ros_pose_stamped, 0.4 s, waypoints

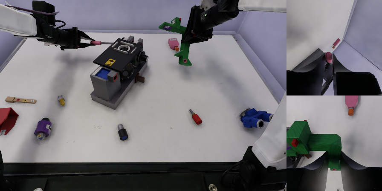R 480 -218 143, 64 33 -69, 11 -93 -34, 24. L 553 171 81, 63 -50 -59, 65 -6 75, 15. Camera -85 -25 483, 64 -4 -76, -3 -100 3
right_pose: {position: {x: 0.4805, y: -0.2180, z: 0.1429}, orientation: {x: -0.920, y: 0.007, z: -0.346, w: 0.182}}
right_gripper: {position: 0.0239}
left_pose: {position: {x: 0.5526, y: 0.1705, z: 0.0806}, orientation: {x: 0.718, y: 0.529, z: 0.121, w: 0.435}}
left_gripper: {position: 0.0148}

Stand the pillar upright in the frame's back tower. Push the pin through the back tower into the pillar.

right_pose: {position: {x: 0.4991, y: -0.1813, z: 0.2060}, orientation: {x: -0.864, y: -0.083, z: -0.442, w: 0.227}}
right_gripper: {position: 0.0000}
left_pose: {position: {x: 0.5724, y: 0.1448, z: 0.1124}, orientation: {x: 0.732, y: 0.419, z: 0.182, w: 0.506}}
left_gripper: {position: 0.0000}
